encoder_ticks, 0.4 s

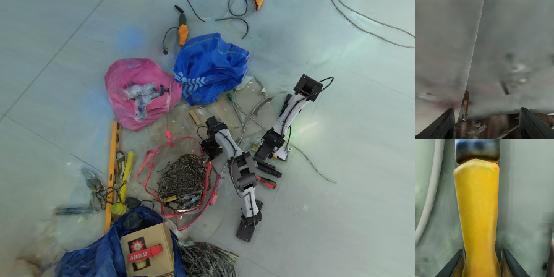R joints 78 99 57 -52 -8 -101, 33 -40 14, -14 -2 -99, 2 100 -3, 30. L joints -45 125 90 -64 -26 74, 318 104 17, 22 41 -88, -87 50 2, 54. Camera 195 372 1281, 11 -27 -96, -92 -39 0
2939,3174,2702,1462,1960,902,30,1541,3466,3072,1320,1748,2889,54

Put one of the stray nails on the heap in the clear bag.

2939,3174,2702,1462,1959,902,0,1537,3475,3064,1334,1737,2883,53
